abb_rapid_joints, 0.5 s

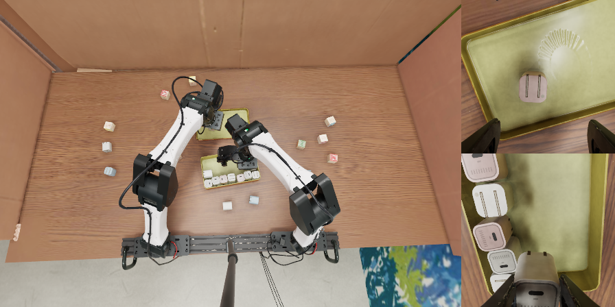R joints 32 108 85 -70 -4 -60, 287 -61 97, -4 4 -100, 100 3 -4, 30. L joints -24 124 108 -58 -2 -8, 451 59 101, 25 -9 -96, -27 -96 1, 58. Camera 65 1 932, 29 -1 -96, -4 -100 0
T_ROB_R: MoveAbsJ [32.2,108.4,84.6,-69.9,-4.0,-59.5], vmax, fine, tool0;
T_ROB_R: g_MoveTo 30.2;
T_ROB_L: MoveAbsJ [-23.6,124.4,107.6,-57.8,-1.8,-8.2], vmax, fine, tool0;
T_ROB_L: g_MoveTo 58.4;

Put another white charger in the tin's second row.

T_ROB_R: MoveAbsJ [32.1,108.1,82.8,-66.6,-4.8,-65.0], vmax, fine, tool0;
T_ROB_R: g_MoveTo 19.4;
T_ROB_L: MoveAbsJ [-22.8,126.7,108.7,-57.5,-2.8,-9.4], vmax, fine, tool0;
T_ROB_L: g_MoveTo 59.6;
